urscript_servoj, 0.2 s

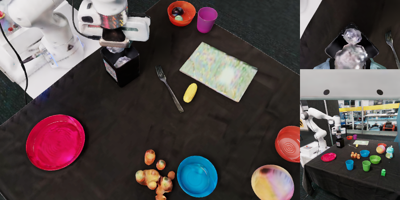R joints 12 -40 -5 -155 -4 116 108, 331 37 182, -2 -1 -100, 79 61 -3, 54. Camera 749 -270 775, -31 34 -89, 74 67 0
servoj([0.2011, -0.6956, -0.0848, -2.7136, -0.0740, 2.0208, 1.8795])
rq_move(83)

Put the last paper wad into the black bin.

servoj([0.2030, -0.7128, -0.0740, -2.7367, -0.0582, 2.0531, 1.8849])
rq_move(95)
